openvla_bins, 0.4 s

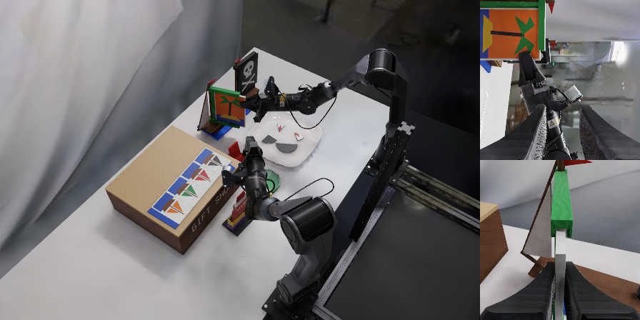R 15 -193 1390, -91 -5 42, 30 -76 58, 6. L 28 -46 1183, -10 -79 61, -1 -61 -79, 26. Camera 1158, 0 -61 -79

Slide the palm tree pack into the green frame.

126 127 128 128 128 128 0 128 128 128 128 128 128 68
